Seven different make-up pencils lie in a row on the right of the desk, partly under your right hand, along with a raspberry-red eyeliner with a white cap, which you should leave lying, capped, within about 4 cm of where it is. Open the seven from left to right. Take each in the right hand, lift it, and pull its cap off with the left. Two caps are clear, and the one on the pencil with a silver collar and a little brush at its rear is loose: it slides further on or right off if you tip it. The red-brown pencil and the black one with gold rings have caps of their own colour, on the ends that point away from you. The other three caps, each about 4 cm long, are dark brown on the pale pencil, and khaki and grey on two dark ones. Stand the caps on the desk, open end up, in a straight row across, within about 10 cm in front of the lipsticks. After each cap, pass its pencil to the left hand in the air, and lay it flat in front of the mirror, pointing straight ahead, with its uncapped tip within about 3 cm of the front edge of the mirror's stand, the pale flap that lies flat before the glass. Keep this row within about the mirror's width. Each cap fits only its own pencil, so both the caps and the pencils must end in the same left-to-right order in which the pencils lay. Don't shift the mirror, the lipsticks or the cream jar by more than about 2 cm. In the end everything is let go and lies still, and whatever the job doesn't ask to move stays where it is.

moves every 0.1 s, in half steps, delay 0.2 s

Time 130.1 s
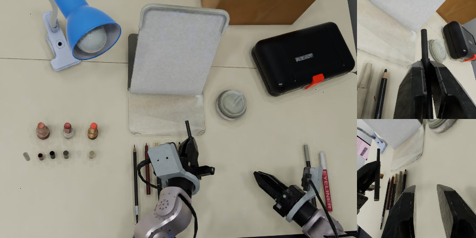C568 R593702286443543570572568516023e621678212 L554698300527541587574434509009e518691225

R610502498511514441500 L513544477482508545493
R576498500508510460500e507486486 L505528486489504527493e503494516
R609504492507512442500 L513536483484508537493
R607502492509512444500 L507540486489506527493
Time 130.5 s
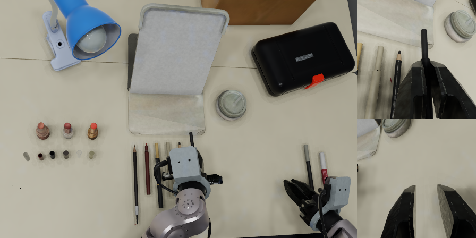C568 R612705283467557575593536513023e625672206 L557706296517558580591461509009e520690230

R585502492506510458500e505486484 L507530490491504518493e504496508
R576498498508510462500 L498530494495500510493
R556498499505508474500 L498530498
R544498498503506480500 L500532500
